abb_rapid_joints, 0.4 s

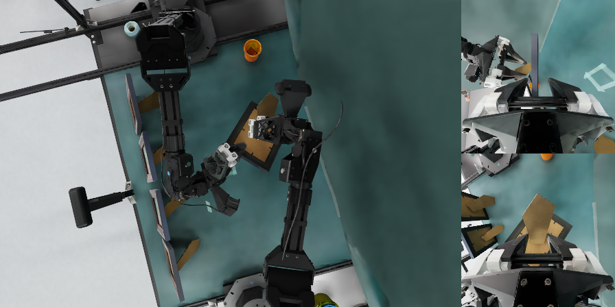R joints -23 36 -41 19 82 -8, 158 81 187, -23 32 -92, 93 -22 -31, 45. L joints -11 34 -18 52 108 -40, 70 33 184, 82 30 -49, -40 -32 -86, 51. Camera 36 2 940, 1 4 -100, 97 -26 0
T_ROB_R: MoveAbsJ [-22.6,36.3,-40.5,18.9,82.1,-8.1], vmax, fine, tool0;
T_ROB_R: g_MoveTo 44.7;
T_ROB_L: MoveAbsJ [-11.0,33.8,-18.5,51.5,107.7,-40.1], vmax, fine, tool0;
T_ROB_L: g_MoveTo 50.9;

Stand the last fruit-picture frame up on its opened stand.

T_ROB_R: g_MoveTo 0.0;
T_ROB_L: MoveAbsJ [-10.7,32.5,-17.4,51.4,107.5,-40.4], vmax, fine, tool0;
T_ROB_L: g_MoveTo 9.0;
